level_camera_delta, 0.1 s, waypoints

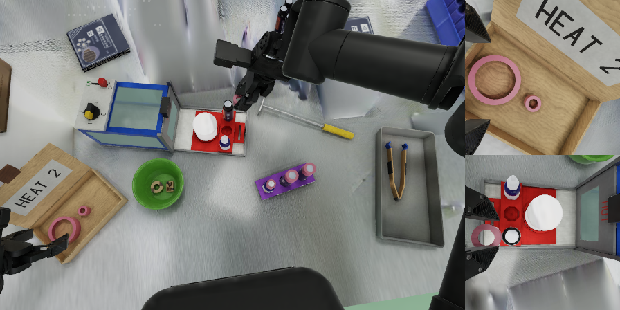R 19 673 352, -34 94 2, 9 1 100, 35. L -495 758 -15, 4 94 34, 99 0 -12, 95. Camera 830, 0 96 27, 100 0 0

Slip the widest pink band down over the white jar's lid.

R485503501501500500490 L499528506500500498501
